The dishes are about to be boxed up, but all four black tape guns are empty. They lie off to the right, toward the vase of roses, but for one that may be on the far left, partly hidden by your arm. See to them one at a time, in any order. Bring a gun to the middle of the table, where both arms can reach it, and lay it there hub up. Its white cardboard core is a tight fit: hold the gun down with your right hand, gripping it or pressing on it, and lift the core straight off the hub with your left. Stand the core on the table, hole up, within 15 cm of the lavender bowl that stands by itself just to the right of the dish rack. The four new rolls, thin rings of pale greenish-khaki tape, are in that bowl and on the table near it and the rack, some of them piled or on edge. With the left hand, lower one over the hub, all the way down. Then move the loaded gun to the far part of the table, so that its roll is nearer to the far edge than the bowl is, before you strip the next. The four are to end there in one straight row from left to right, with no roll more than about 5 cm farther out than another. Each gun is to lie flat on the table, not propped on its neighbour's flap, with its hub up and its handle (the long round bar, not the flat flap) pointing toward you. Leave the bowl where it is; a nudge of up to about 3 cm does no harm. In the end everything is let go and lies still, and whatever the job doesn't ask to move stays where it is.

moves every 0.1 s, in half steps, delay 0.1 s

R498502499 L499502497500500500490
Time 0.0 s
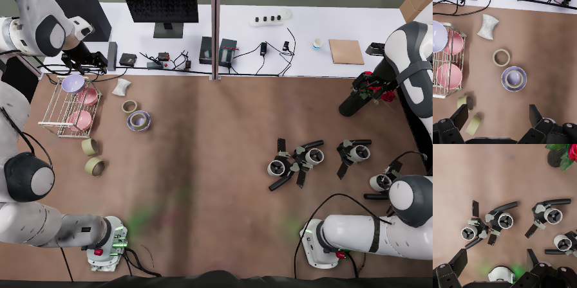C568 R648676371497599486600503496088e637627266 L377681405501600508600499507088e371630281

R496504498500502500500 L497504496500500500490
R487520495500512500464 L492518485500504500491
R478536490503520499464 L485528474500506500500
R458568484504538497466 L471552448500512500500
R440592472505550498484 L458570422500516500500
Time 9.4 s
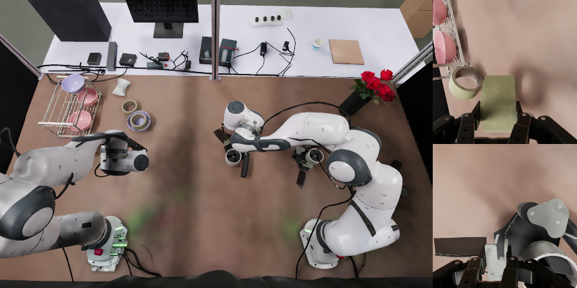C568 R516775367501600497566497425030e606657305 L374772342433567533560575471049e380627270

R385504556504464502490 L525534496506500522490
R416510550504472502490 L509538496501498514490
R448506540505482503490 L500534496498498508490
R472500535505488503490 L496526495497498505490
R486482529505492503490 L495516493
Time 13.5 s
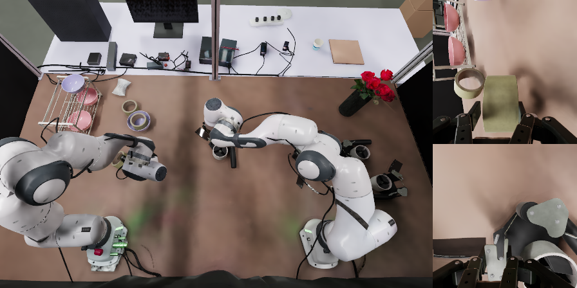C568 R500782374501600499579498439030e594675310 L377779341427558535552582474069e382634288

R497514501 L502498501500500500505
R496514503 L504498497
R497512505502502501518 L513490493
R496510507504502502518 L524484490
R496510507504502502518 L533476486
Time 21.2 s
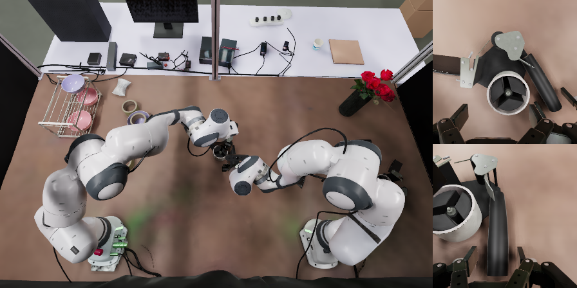C568 R529791339500583555600499501062e599645287 L511771357502600501588499452087e415655297

R503496499 L520550529495498504500
R503496499 L505548521495498504500
R503496499 L497536519495498504500
R503496499 L493526517495498504500
R503496499500500500460 L495518518
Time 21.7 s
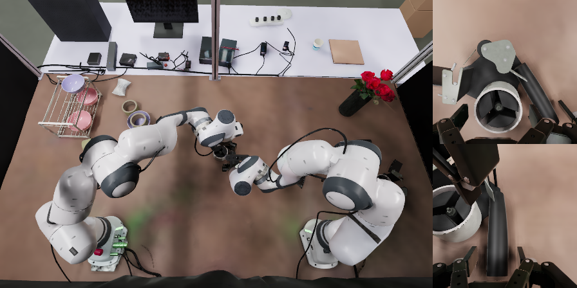C568 R529791339501583556600499501062e599645287 L514776358502600501588499452087e420662299

R503496499500500500460 L496516516
R503496499500500500460 L494516515
R503496499500500500460 L493516512
R503496499500500500468 L496516511
R503496499500500500468 L499512506
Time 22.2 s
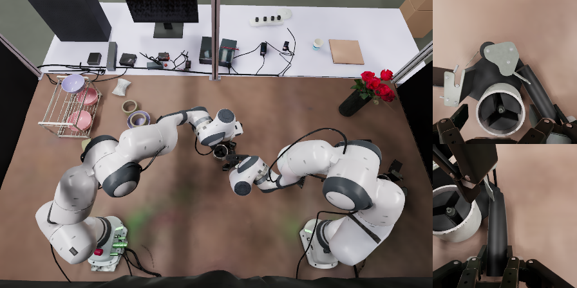C568 R530791339501583556600499501033e599645287 L513778360500600500588500453087e420663300

R503496499500500500468 L502506501
R503496499
R503496499 L502496496
R503496499 L499494497
L496496498
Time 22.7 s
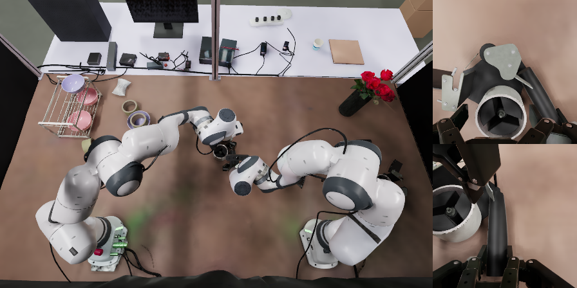C568 R530791339501583556600499501033e599644287 L514779360500600499588500453087e421665301

L496498500
L496498500
L496498498
L496498498
R496498503 L496498498
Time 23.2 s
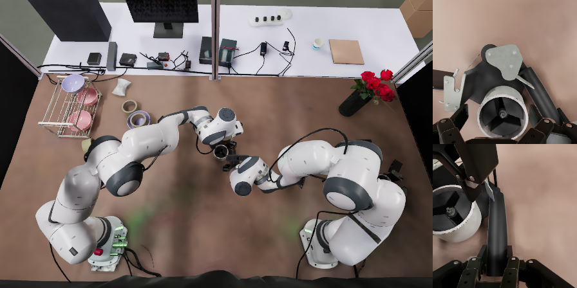C568 R530791339501583556600499501033e599644287 L514779361500600499588499453087e421666301

R496498503 L496498498
R496498503 L496498498
R496498503 L496498498
R496498503 L496498498
R496498503 L496498498
L496498498
L496498498
L496498498
L496498498
L496498498
L503500499
L508502502
L510512503
L511522504
L511534504
L511546504
L511550504
L513548505
L513540500
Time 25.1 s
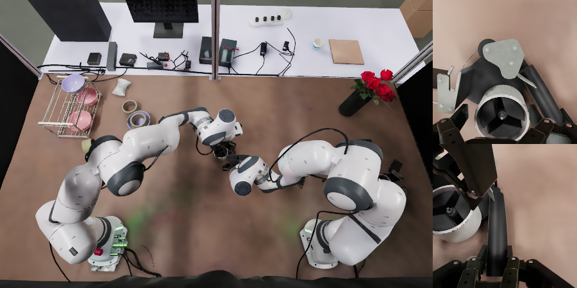C568 R530790339501583556600499501033e599644287 L513782360499600498588500453087e422666301

L512534495
L506532485
L500534475
L495532472
L495524477
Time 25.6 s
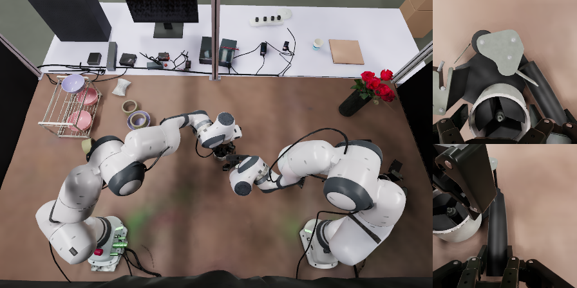C568 R530791339501583556600499501033e599644287 L512786357499600497588499452087e422667301

L498510487505496498500
L501500494505496498500
L503496499505496498500
L506498501505496498500
L507500504505494498460
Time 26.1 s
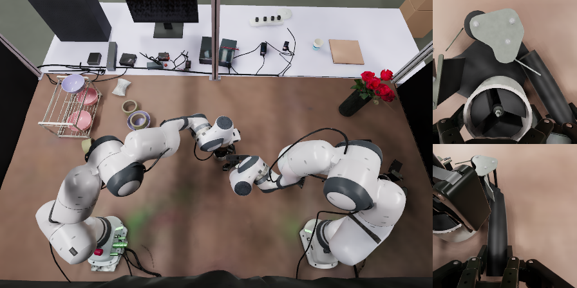C568 R530791339501583556600499500033e599644287 L511788354499600497587499451087e422666300

L507502504505494498460
L505502503505496498460
L505502503505496498460
L505502503504496500460
L505502503
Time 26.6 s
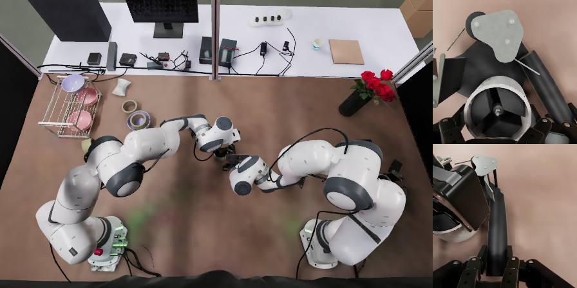C568 R530791339501583556600499501033e599644287 L511788354500600498588499452085e422665300

L505502503
L505502503
L505502503
L504502502
L504502502
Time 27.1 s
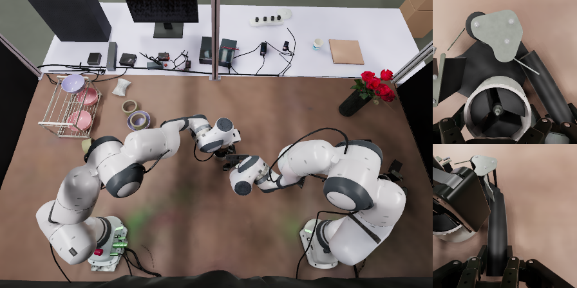C568 R530791339501583556600498501033e599644287 L511788354499600499588500452085e422665300

L504502502
L504502502
L504502502
L504502502
L504502502
L504502502
L504502502
L504502502
L504502502
L504502502
L504502502
L504500502
L504498502
L504488502
L504480502
L504466502
L504452502
L504438502
L504424502
L504408502
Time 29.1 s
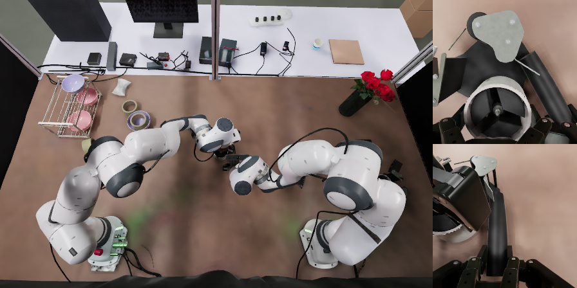C568 R530791339501583556600499501033e599644287 L511788355499600500588501453085e422665300

R502502496 L506394501
R507508495 L510386499
R510514494 L513382498
R512520491 L516388495498502495490
R513520493 L508404489497506496490
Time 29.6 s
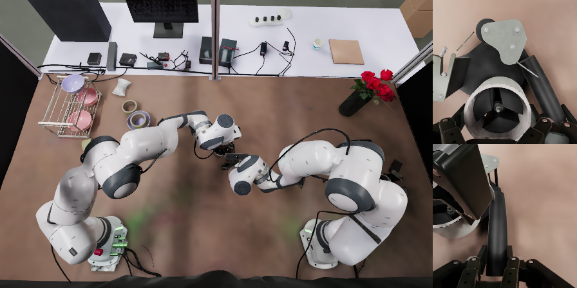C568 R529789339500583556600501498033e599644286 L512777356499600501590501456085e420661298

R508512498499494497490 L492420489496510498490
R505502503501494498490 L478434490495512502490
R507498508 L447456496491516504490
R509498509 L423470504490520506490
R509498509 L385482519490528506490
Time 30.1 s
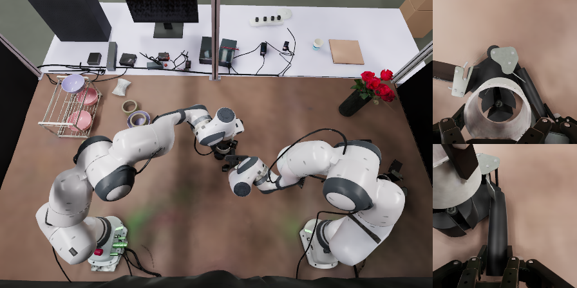C568 R529791338500583555600500500033e598644287 L514768359503600504590499457085e417657297

R509498509 L355488528489534508490
R509498509 L326490540490540506490
R508498507 L310488547491542504490
R506498506 L301488549492544502490
R506498506 L300488546492546502490
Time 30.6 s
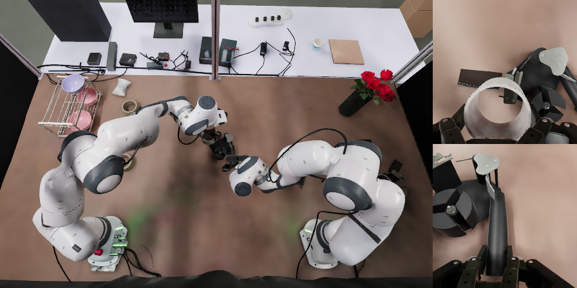C568 R529791338500583556600499501033e599644287 L490769374501600503585501447085e408653300

R505496503 L302490542492546502490
R502496501 L307490541493548501490
L312490539493548501490
R501496498 L314492540493548501490
R501496498 L325492537493546501490
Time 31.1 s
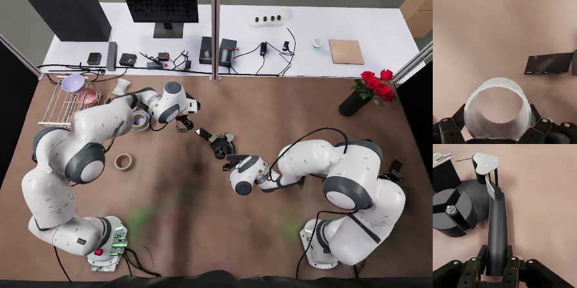C568 R530791339500583556600499501033e599644287 L452770393500600502572502430085e393648304

R501496498 L336492534493544501490
L365490522493540501490
R501496498 L389490512493536501490
R501496498 L424490497494530499490
L449492488494528499490
